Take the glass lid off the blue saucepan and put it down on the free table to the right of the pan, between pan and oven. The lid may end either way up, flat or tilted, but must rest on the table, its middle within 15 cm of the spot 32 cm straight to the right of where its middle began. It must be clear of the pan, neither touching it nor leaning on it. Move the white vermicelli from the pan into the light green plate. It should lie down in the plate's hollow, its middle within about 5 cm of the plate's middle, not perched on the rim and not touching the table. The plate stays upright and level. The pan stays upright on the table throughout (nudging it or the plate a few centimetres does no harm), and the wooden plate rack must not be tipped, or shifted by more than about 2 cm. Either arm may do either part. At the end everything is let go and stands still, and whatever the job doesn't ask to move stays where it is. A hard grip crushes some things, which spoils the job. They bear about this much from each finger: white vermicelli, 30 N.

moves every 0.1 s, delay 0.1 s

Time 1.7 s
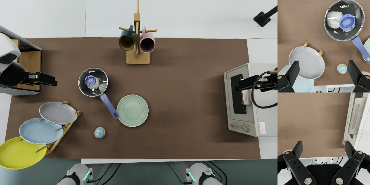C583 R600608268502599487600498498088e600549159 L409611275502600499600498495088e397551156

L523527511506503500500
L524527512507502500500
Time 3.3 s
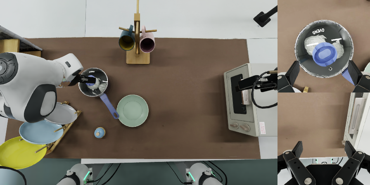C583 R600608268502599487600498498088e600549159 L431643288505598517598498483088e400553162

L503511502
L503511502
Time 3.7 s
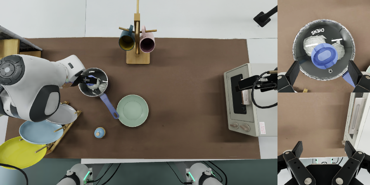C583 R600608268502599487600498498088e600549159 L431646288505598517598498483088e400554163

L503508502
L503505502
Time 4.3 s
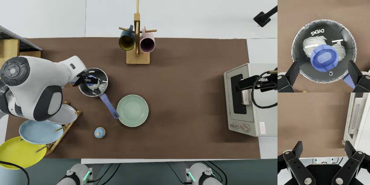C583 R600608268502599487600498498088e600549159 L432648288504598518599499483088e400554164

L501501500
hold
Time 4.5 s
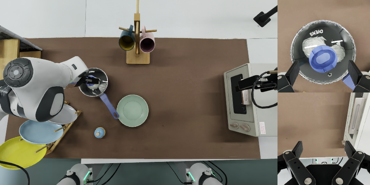C583 R600608268502599487600498498088e600549159 L432649288504598519599500483088e400554164

hold
hold
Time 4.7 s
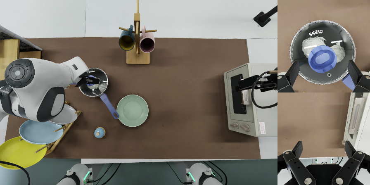C583 R600608268502599487600498498088e600549159 L432649288503598519599500483088e400554164

hold
hold
hold
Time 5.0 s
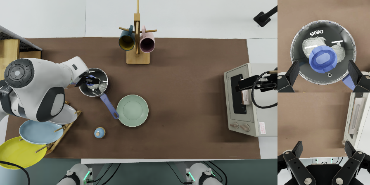C583 R600608268502599487600498498088e600549159 L432649288503598519599500483088e400554164

hold
hold
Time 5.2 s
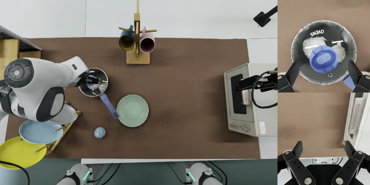C583 R600608268502599487600498498088e600549159 L432649288503598519599500484088e400554164

hold
L500509500
L500517500
L500524500
L500527501
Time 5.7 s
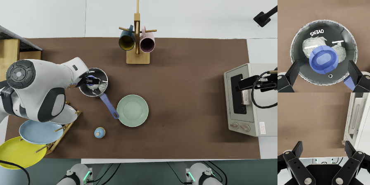C583 R600608268502599487600498498088e600549159 L432651288503598519599500483088e400554164

L501520502
L501512502
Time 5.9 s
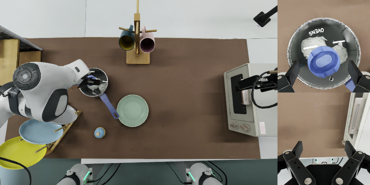C583 R600608268502599487600498498088e600549159 L432656288503598519599500483088e401554166

L501505502
L500501502
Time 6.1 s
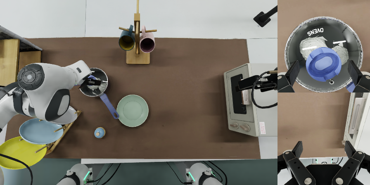C583 R600608268502599487600498498088e600549159 L432657288503598519599500483088e401555166

L500500502500500500460
L500500501500500500460
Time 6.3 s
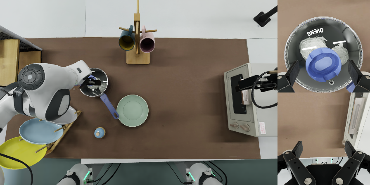C583 R600608268502599487600498498088e600549159 L432657288503598519599500483087e401555166

L500500501500500500460
L500500501500500500460
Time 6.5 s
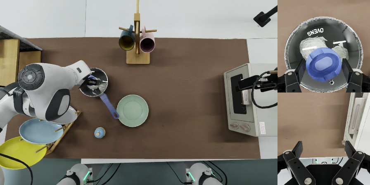C583 R600608268502599487600498498088e600549159 L432657288503598519599500483060e401555166

L501500501500500500460
L501500501500500500460
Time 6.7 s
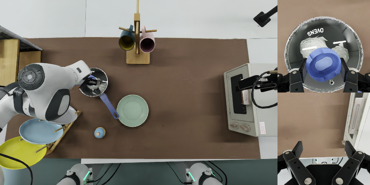C583 R600608268502599487600498498088e600549159 L432657288503598519599500483060e401555166

L501500501500500500460
hold
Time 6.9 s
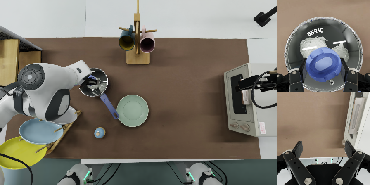C583 R600608268502599487600498498088e600549159 L432657288503598519599500483060e401555166

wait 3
L501487501
L502474501
L515468501
L528463501
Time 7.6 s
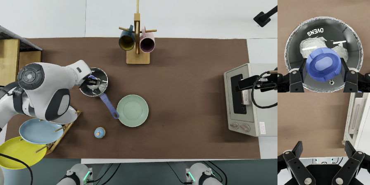C583 R600608268502599487600498498088e600549159 L433655289503598519599500483060e401555166

L534465500500501500490
L540474499
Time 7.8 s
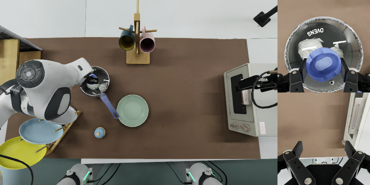C583 R600608268502599487600498498088e600549159 L436652289503598519599500483060e401555166

L543482499500502500490
L545489501499503500490
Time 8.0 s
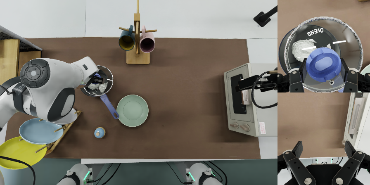C583 R600608268502599487600498498088e600549159 L443649288504598519598500482060e403555166

L533493503
L534494505
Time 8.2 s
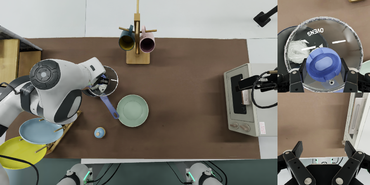C583 R600608268502599487600498498088e600549159 L450648288504598519598500481060e404555167

L536493506500501500490
L542492505500502500490
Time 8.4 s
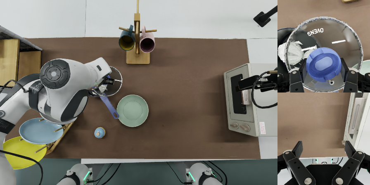C583 R600608268502599487600498498088e600549159 L455649288504598519598500480060e405556169

L534491504
L536491504
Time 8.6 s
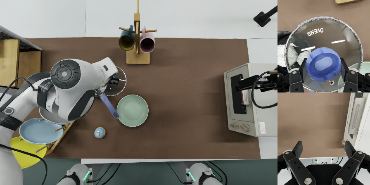C583 R600608268502599487600498498088e600549159 L463649288504598519598500479060e407558171

L537491505499502500490
L542491505
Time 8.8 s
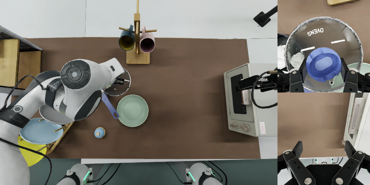C583 R600608268502599487600498498088e600549159 L467649288504598519598500478060e408558172

L534490505
L536492505499502500490
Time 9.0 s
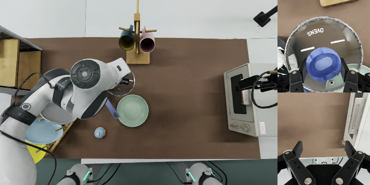C583 R600608268502599487600498498088e600549159 L475650288505598519597500477060e410560175

L537494506
L542495506
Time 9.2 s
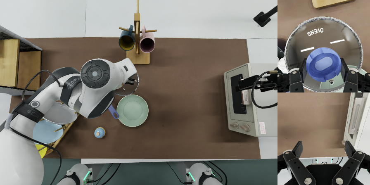C583 R600608268502599487600498498088e600549159 L478650288505598519597500477060e412561176

L534494505500501500490
L536497505
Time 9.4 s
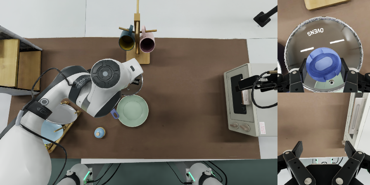C583 R600608268502599487600498498088e600549159 L486651288505598519597500476060e415564179

L537499506
L541501506
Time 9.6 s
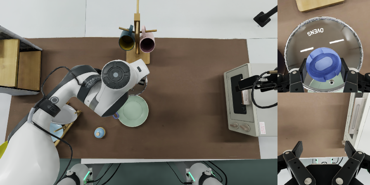C583 R600608268502599487600498498088e600549159 L491652288505598519597500476060e417566181

L532498506
L534501506
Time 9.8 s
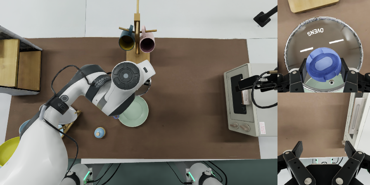C583 R600608268502599487600498498088e600549159 L496654288504598519597500475060e419568183

L534503507
L538505507
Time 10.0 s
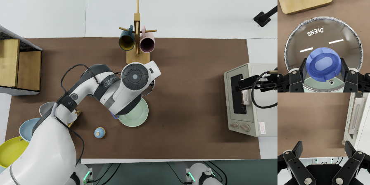C583 R600608268502599487600498498088e600549159 L501656288505598519597500475060e422570185

L531502507
L532504507
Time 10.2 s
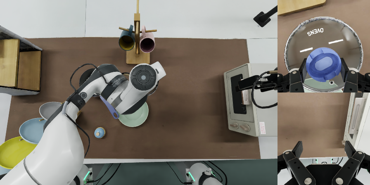C583 R600608268502599487600498498088e600549159 L507658288504598519597500475060e425573187

L533506508
L536507509
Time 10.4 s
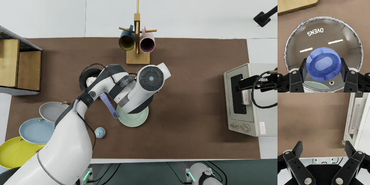C583 R600608268502599487600498498088e600549159 L513662288505598519597500475060e429578189

L529503509
L523507509
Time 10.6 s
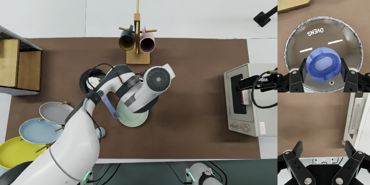C583 R600608268502599487600498498088e600549159 L517664288505598519597500475060e431581190

L515508510
L510508510
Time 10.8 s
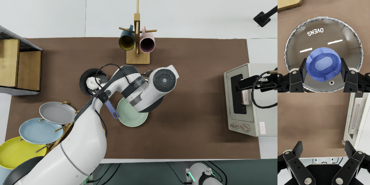C583 R600608268502599487600498498088e600549159 L522667288505598519597500475060e434584192

L507506509
L506502509
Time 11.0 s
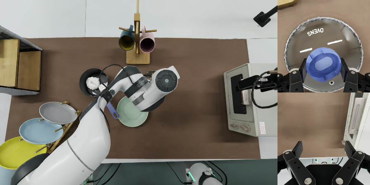C583 R600608268502599487600498498088e600549159 L524671288504598518597501475060e436588193

L503499508
L501497509
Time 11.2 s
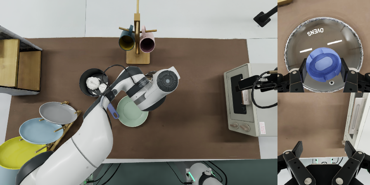C583 R600608268502599487600498498088e600549159 L524673288504598518597501475060e436589193

L500496509
L499496509
